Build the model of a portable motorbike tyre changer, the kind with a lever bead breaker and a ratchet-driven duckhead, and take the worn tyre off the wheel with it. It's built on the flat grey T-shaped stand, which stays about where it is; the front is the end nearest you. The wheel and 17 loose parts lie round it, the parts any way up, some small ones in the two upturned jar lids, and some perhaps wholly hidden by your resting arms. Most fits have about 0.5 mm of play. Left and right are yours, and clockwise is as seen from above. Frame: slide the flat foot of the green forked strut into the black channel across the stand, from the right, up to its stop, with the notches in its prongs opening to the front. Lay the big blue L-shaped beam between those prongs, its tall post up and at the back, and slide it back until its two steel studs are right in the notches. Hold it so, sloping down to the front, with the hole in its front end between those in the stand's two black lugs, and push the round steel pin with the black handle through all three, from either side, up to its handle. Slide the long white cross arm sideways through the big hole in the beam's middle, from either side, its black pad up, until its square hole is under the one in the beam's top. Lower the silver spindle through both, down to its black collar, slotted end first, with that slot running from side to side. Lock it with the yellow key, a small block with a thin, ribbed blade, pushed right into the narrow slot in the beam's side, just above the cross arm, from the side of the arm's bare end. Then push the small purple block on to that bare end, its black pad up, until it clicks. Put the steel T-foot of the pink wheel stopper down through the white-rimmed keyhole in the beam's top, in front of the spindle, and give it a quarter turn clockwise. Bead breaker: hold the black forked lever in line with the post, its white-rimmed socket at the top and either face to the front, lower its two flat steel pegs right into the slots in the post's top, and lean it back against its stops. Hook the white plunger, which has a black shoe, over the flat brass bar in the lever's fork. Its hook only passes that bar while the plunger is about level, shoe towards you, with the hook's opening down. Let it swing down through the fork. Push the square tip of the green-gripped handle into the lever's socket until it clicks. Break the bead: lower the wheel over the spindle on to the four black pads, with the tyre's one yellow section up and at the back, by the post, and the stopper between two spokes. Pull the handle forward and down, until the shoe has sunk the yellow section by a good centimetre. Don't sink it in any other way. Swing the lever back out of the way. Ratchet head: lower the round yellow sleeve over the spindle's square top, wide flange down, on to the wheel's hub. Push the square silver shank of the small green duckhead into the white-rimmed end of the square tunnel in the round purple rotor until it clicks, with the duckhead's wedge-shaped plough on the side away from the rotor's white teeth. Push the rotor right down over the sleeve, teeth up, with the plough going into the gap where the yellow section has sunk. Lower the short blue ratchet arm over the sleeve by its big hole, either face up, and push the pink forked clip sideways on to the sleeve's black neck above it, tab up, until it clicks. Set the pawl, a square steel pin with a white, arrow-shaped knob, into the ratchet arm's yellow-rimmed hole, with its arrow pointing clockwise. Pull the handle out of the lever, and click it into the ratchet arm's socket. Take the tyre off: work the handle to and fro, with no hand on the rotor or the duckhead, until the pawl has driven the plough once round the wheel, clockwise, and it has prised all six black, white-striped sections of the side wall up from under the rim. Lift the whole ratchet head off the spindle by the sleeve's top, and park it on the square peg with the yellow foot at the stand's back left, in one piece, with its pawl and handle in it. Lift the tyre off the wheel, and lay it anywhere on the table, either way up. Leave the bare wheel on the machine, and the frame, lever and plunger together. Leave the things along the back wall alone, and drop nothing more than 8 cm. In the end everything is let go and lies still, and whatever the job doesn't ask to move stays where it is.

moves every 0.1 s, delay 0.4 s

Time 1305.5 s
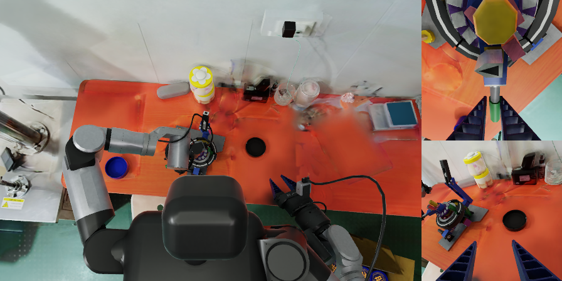C572 R560759300457539581590529533050e595687191 L464783320488599512537515408020e417685305

L507505479498482496500
L508504479497482496500
L510504479497482496500
L511504480498482496500
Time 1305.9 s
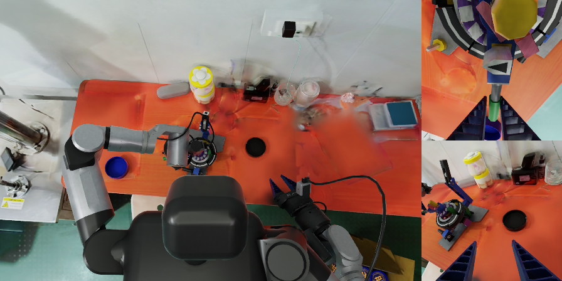C572 R560759300457539581590529533050e595687191 L463782324487598514528518406020e417684305

L512504480498482495500
L513504481497482495500
L514504482497482496500
L515503483498481496500
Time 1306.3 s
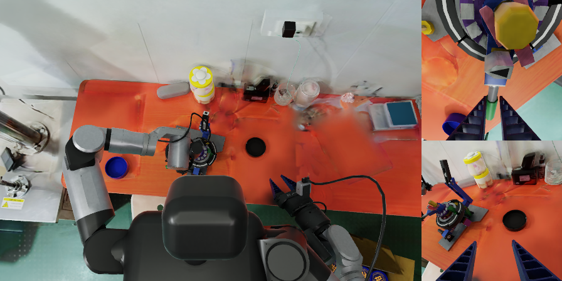C572 R560759300457539581590529533050e595687191 L466784317490599510554514417020e417686305

L516502484498481495500
L517502485497482495500
L518502486497482496500
L518502488498482496500
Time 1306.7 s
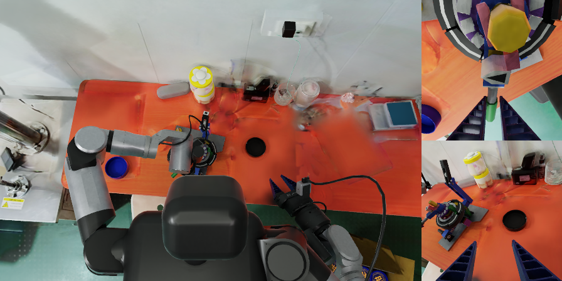C572 R560759300457539581590529533050e595687191 L471785311494600506576509436020e418689305

L519502489498482495500
L519501490498482495500
L520500492498481495500
L520500493498481496500
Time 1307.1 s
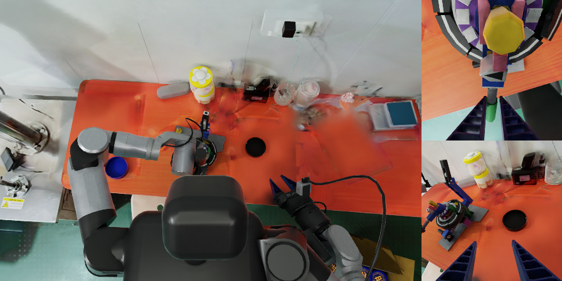C572 R560759300457539581590529533050e595687191 L477785307498600503591503460020e419692305

L520500495498482496500
L520500496498482495500
L520500498498481495500
L520500498498481496500
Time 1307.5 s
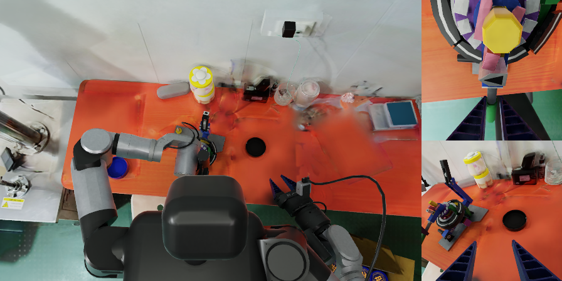C572 R560759300457539581590529533050e595687191 L484785305504600502599496487020e420694305

L520499500498482496500
L520498502498482495500
L519498504498481495500
L518498504498481495500
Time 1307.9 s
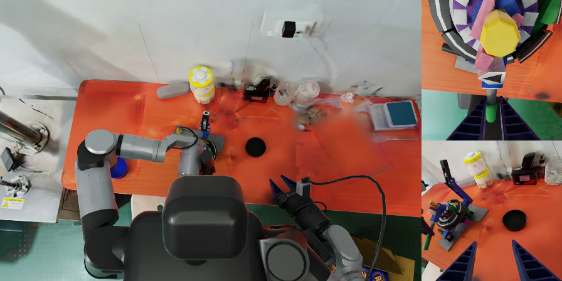C572 R560759300457539581590529533050e595687191 L492785305509600503598490516020e422697305

L511500501498490497500
L509500501498492498500
L511499502498488497500
L512498503499489497500
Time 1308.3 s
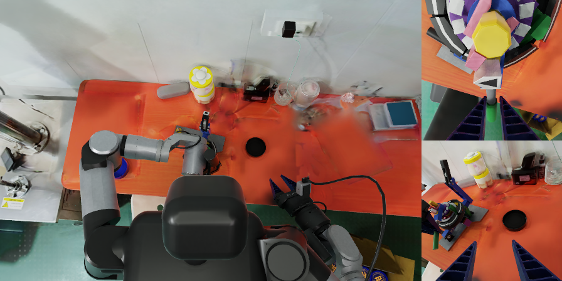C572 R560759300457539581590529533050e595687191 L499784307514599505589485543020e425699305

L507500500499494498500
L506500500499495498500
L506500500498494498500
L506499501499494498500
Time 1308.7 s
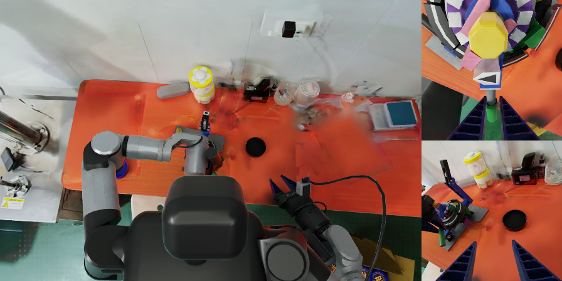C572 R560759300457539581590529533050e595687191 L503783309517598506581483555020e426701305

L506500501499494499500
L506500500499494499500
L506499500499494498500
L504500499499497499500
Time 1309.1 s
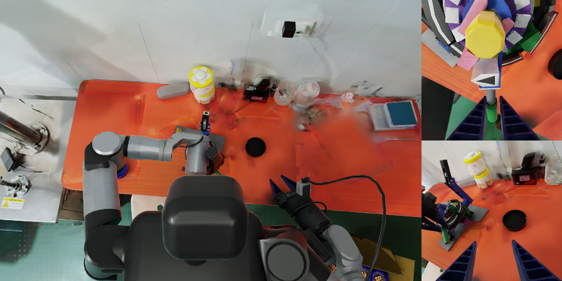C572 R560759300457539581590529533050e595687191 L505783311518598508575481564020e426702305

L503501497
L502500497
L501500497
L501500497
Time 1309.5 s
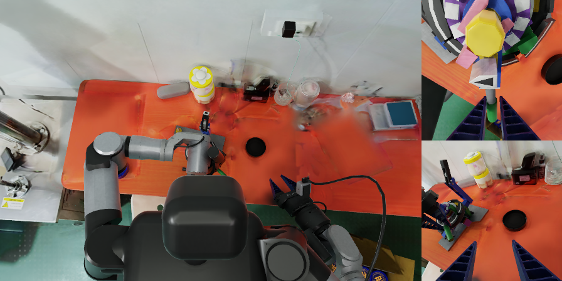C572 R560759300457539581590529533050e595687191 L507783312519598509569480570020e427702305

L501500497
L501500498
hold
hold
hold
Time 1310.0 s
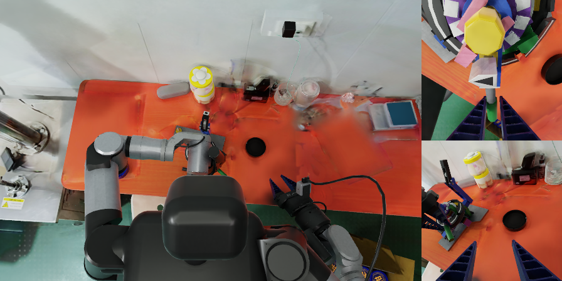C572 R560759300457539581590529533050e595687191 L507783312519598509568480570020e428702305

hold
L495502494500508501500
L489503489500516503500
L484504489501519504500
L483503491502519504500
L482503492501519504500
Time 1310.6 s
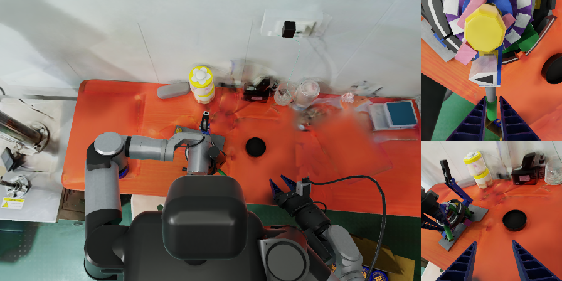C572 R560759300457539581590529533050e595687191 L507783311519598508570480568020e427702305

L482502493501519505500
L481502495502518505500
L481502495502519504500
L480502497501519504500
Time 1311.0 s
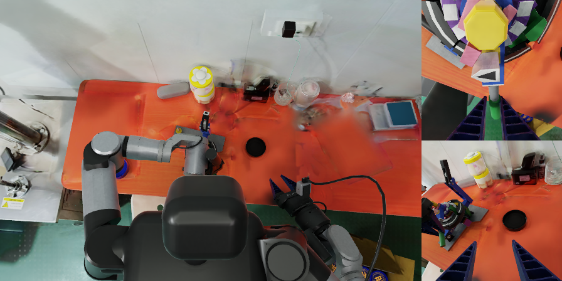C572 R560759300457539581590529533050e595687191 L502784307516599504587484546020e425701305

L479501498501519505500
L479501500502518505500
L480501501502518504500
L480501502501519504500
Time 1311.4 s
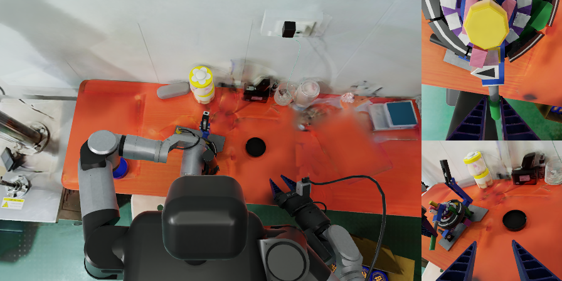C572 R560759300457539581590529533050e595687191 L495785304512599502597488519020e423698305

L479500503501519505500
L480500505501518505500
L480500506502518504500
L480500508502519504500
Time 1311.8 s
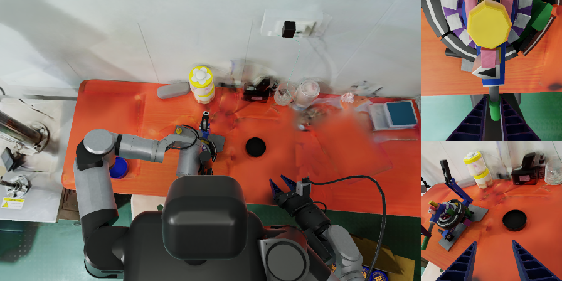C572 R560759300457539581590529533050e595687191 L487786304506600501599494491020e421696305

L481499509502519505500
L482498510501518505500
L482498511501518504500
L483499514502518504500
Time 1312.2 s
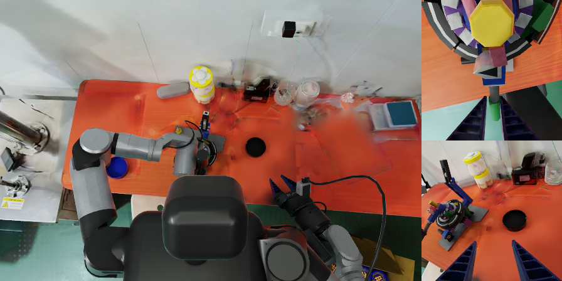C572 R560759300457539581590529533050e595687191 L480786305501600502593500463020e419693305

L484498514502519505500
L485498515502518505500
L485497517502518504500
L486497518502518504500
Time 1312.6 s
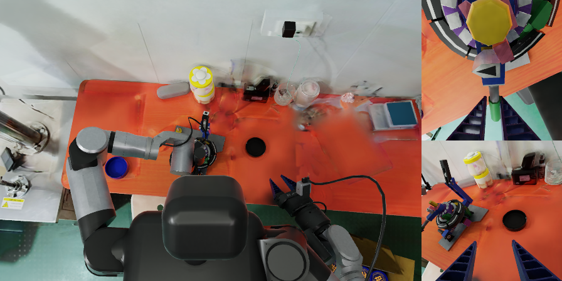C572 R560759300457539581590529533050e595687191 L473785309496600503578505438020e418690305

L488497518502518504500
L490497518502519504500
L491496519502518505500
L492496520502518505500
